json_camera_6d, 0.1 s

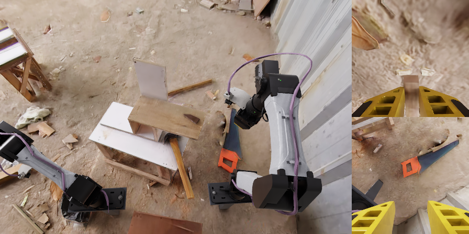R 235 3 731, -8 32 94, 62 -72 30, 35. L -678 252 1099, 3 54 84, -82 -47 33, 14. Camera 1132, 0 -53 -85
{"right": {"position": [0.235, 0.003, 0.731], "rotation": [-0.777, -0.615, 0.137, 0.624, -0.722, 0.299], "gripper": 0.035}, "left": {"position": [-0.678, 0.252, 1.099], "rotation": [-0.574, 0.699, -0.426, -0.818, -0.470, 0.331], "gripper": 0.014}}

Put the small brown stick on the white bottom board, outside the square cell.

{"right": {"position": [0.235, 0.003, 0.731], "rotation": [-0.777, -0.615, 0.135, 0.623, -0.723, 0.299], "gripper": 0.035}, "left": {"position": [-0.684, 0.241, 1.090], "rotation": [-0.575, 0.700, -0.424, -0.818, -0.482, 0.313], "gripper": 0.007}}
